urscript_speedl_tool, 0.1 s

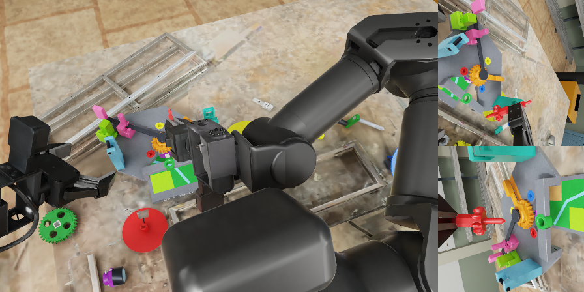R -94 558 386, -46 55 70, -88 -20 -42, 7. L -237 550 300, 43 57 70, 85 1 -53, 106. Camera 877, 0 86 52, 100 0 0

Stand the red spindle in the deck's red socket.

speedl(in_tool([0.017, 0.068, 0.073, -0.33, -0.61, -0.28]), a=5) # right
rq_move(255) # right
speedl(in_tool([0.000, 0.000, 0.000, 0.00, 0.00, 0.00]), a=5) # left
rq_move(0) # left
